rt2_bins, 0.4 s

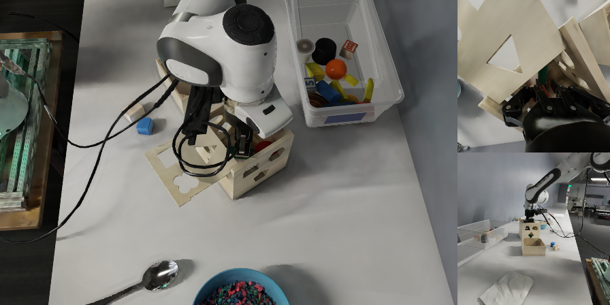R 592 -206 66, 2 0 -100, 18 98 1, 35. Camera 533 -614 842, 3 45 -89, 100 -7 0

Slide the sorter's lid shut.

0 125 126 176 129 129 130 155
